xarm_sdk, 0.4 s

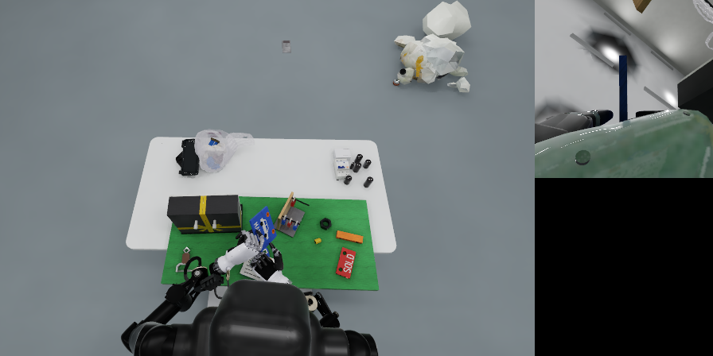R 324 -15 238, 93 0 37, 22 80 -56, 24, tips -56 114 185, -63 164 203, -63 120 151, -83 124 141, -103 129 132. L 350 25 306, 88 -41 -25, -22 -79 57, 7, tips 36 121 187, 38 166 197, 43 126 147, 64 131 139, 85 135 132. Camera 34 -18 1286, 47 1 -88, 4 -100 1
right.set_servo_cartesian([324.1, -14.7, 238.2, -56.5, 48.1, -63.8])
right.set_gripper_position(221)
right.move_thumb(-55.6, 114.3, 184.7)
right.move_index(-62.8, 163.8, 203.2)
right.move_middle(-63.1, 119.7, 150.6)
right.move_ring(-83.2, 124.5, 140.8)
right.move_little(-103.4, 129.3, 131.8)
left.set_servo_cartesian([349.8, 25.0, 306.2, 113.5, -51.8, 45.8])
left.set_gripper_position(66)
left.move_thumb(36.2, 120.9, 186.8)
left.move_index(38.4, 166.1, 196.6)
left.move_middle(42.9, 126.4, 146.5)
left.move_ring(64.4, 131.3, 139.4)
left.move_little(85.4, 134.8, 132.2)

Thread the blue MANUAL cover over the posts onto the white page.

right.set_servo_cartesian([327.7, -14.7, 239.5, -56.1, 47.6, -63.2])
right.set_gripper_position(0)
right.move_thumb(-55.0, 118.2, 182.8)
right.move_index(-62.7, 154.5, 201.1)
left.set_servo_cartesian([349.9, 25.0, 306.2, 113.6, -51.8, 45.8])
left.set_gripper_position(0)
left.move_thumb(36.2, 120.4, 186.9)
left.move_index(38.5, 166.6, 196.8)
left.move_middle(42.9, 126.4, 146.4)
